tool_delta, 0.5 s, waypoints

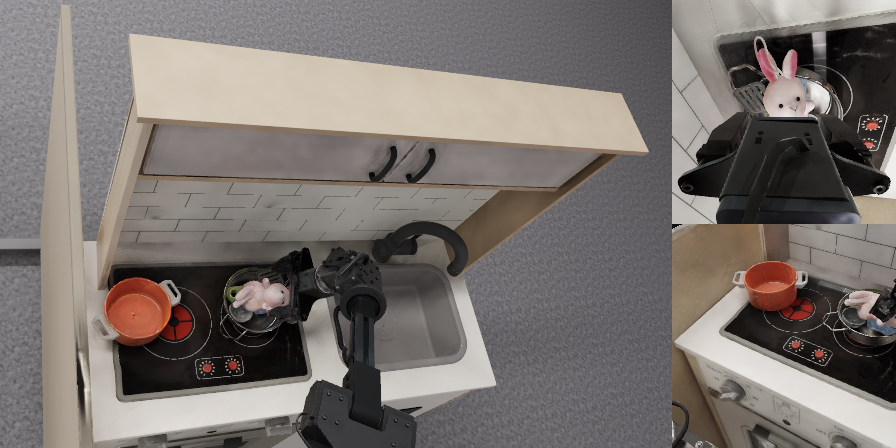R 265 822 393, -36 92 14, 5 17 -98, 56. Camera 889, 34 79 50, 92 -39 0

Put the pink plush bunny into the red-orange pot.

R509500519499500499460
